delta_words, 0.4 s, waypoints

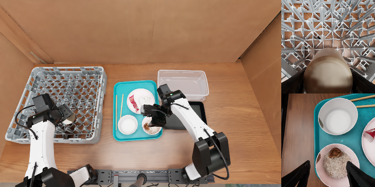R 43 761 214, -52 84 -19, -2 20 98, 53. L -423 735 239, -25 90 36, 74 -6 66, 64. Camera 905, -1 90 45, 100 1 0

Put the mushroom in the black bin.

R right 10 down 50 away 3 tipaway 13 ccw 14 tipright 10 open 1 L left 6 up 2 near 2 tipnear 1 cw 1 tipleft 3 close 41
